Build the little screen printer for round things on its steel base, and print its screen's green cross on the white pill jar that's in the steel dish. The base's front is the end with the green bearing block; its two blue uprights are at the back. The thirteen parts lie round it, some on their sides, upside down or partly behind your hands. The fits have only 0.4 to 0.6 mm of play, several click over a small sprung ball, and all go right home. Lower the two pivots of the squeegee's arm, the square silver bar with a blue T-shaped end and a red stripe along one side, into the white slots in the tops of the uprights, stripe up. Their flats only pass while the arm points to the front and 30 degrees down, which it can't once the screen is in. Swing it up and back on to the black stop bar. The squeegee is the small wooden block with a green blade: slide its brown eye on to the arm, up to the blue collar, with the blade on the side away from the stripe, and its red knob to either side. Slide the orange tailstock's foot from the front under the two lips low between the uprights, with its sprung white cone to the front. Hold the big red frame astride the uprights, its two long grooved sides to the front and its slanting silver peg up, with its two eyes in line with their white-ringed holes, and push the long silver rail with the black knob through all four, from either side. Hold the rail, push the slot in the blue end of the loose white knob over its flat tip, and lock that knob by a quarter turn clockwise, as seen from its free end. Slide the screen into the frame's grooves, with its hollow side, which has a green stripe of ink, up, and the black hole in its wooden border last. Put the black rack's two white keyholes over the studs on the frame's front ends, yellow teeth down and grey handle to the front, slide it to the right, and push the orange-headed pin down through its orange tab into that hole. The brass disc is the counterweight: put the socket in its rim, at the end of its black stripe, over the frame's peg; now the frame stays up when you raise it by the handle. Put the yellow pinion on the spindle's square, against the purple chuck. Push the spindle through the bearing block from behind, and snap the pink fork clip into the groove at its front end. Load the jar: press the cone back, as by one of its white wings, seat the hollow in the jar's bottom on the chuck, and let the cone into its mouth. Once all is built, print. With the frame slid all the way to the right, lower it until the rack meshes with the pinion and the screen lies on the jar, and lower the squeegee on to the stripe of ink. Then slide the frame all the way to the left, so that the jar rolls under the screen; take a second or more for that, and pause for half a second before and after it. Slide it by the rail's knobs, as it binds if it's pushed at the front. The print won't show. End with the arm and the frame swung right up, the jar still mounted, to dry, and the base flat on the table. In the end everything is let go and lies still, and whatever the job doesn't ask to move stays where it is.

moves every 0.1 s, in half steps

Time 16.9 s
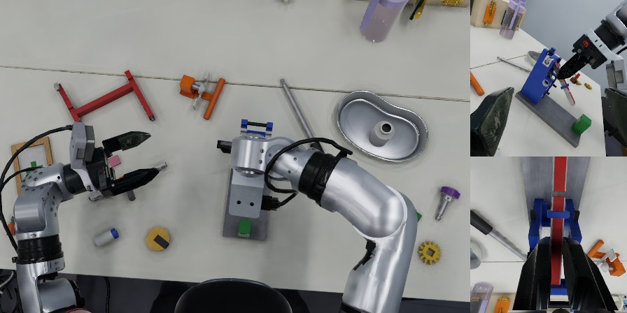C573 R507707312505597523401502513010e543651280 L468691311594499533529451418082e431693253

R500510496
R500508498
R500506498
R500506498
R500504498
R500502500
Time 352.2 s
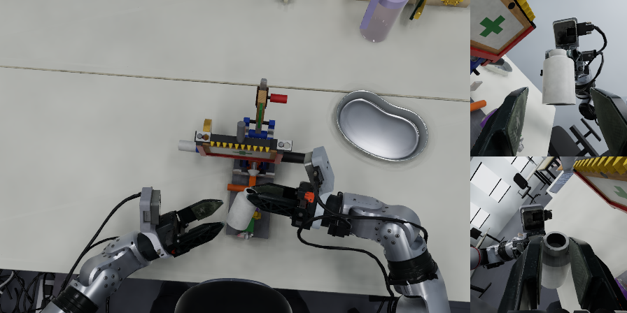C573 R505689295403507523520575564022e569692249 L495694288590473535506429430055e429696236

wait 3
L514496503
L526494507
L522496507
L520498505
L520498505498502500500
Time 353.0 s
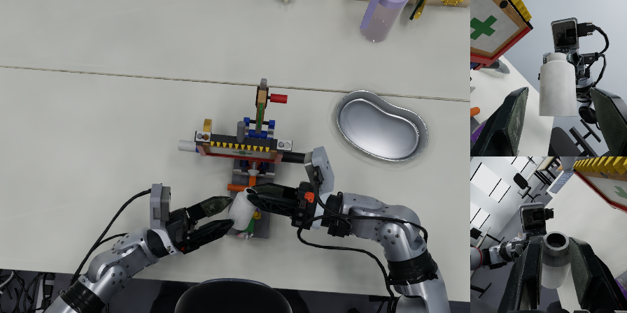C573 R505689295403507523520575564022e569692249 L500693289590472534505430429055e431698238

L522496505
L516500505
L514502505
L514500505
L512500505
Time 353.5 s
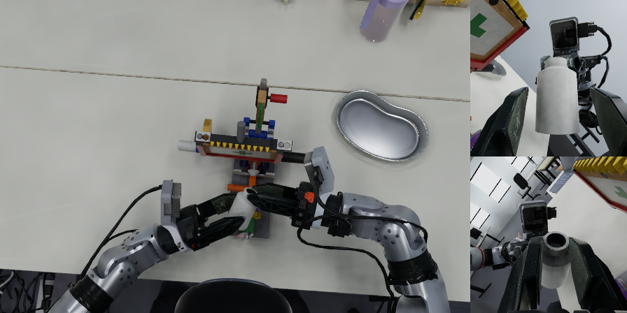C573 R505689295403507523520575564022e569692249 L504692290590472533504429429055e433700240

L510500503
L508500504
L506500504
L506500504
hold
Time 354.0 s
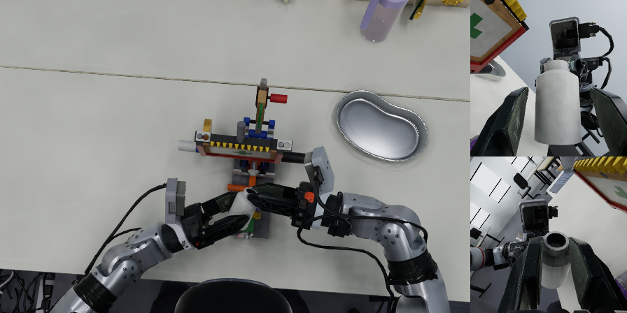C573 R505689295403507523520575564022e569692249 L505691290590472533504429429055e434700241

hold
L500502502500500502460
L500502502500500502460
L500502502500500500460
L500500500500500500465
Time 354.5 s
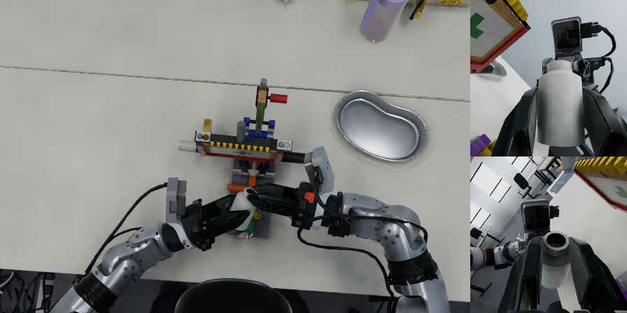C573 R505688294403506523520575564022e569692249 L505692290590472533504429430035e434700241

L500500498500500500465
L500498498500500500465
hold
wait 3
R500500502500500500514
R500500502500500500514
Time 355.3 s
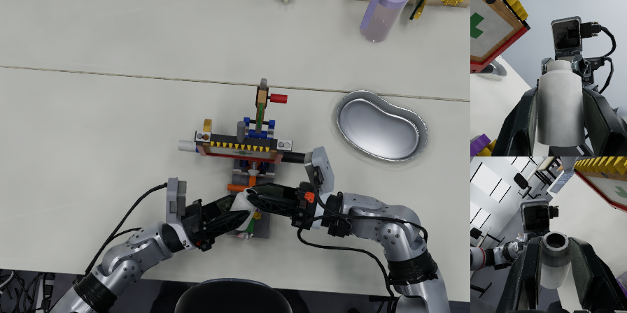C573 R505689295403507523520575563028e569692249 L506691290590473533504429430035e434700241

R500500500500500500511
L498502504
L498502502
L498502502
hold
R504498498
R508498498
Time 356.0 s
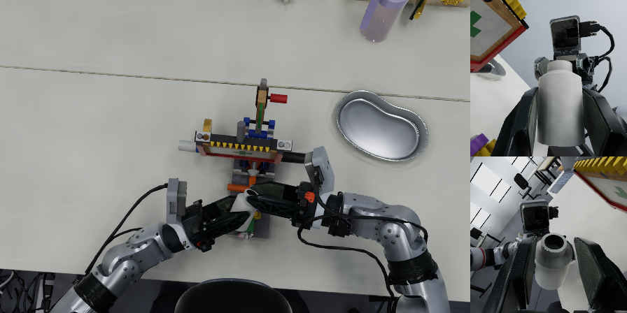C573 R505688294403506522519575564034e569692249 L506692290590472533504429430035e434700241

R512498497
R514500497
R522500495
R530498494
R532498494e505500488
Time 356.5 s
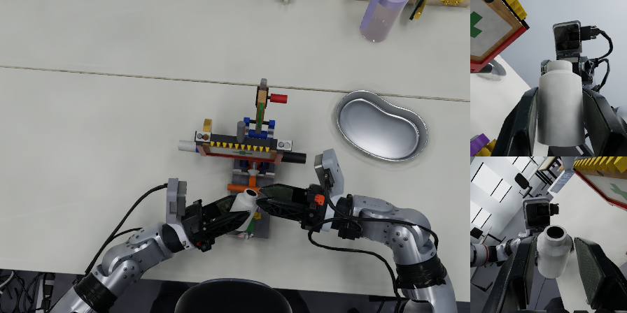C573 R509688293403506522519575564034e571691247 L505692290590472533504429430035e434700241

R520498497e498506492
R518500499
R518500499
R522502499
R522502499
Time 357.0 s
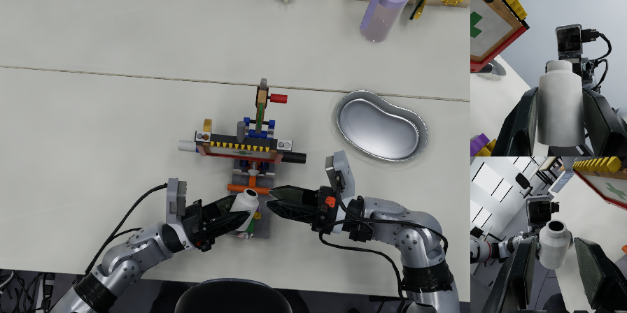C573 R512687292403506522519574564034e571691246 L505692290590472533504429430035e434700241

R522502499
R518500499
R512502499
R506502502e496506498
R504504502e496506500
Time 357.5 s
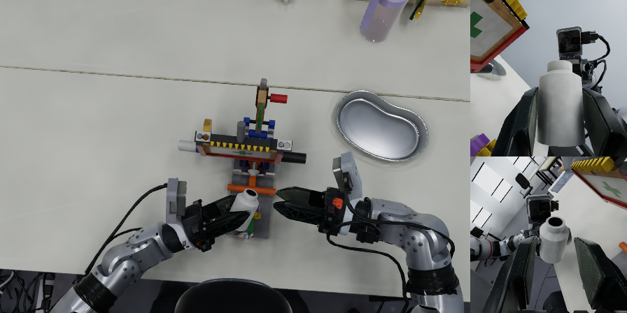C573 R514687292403506522519575564034e572690245 L505692290590472533504429430035e434700241

R504502502
R506502504
R504502502
hold
hold
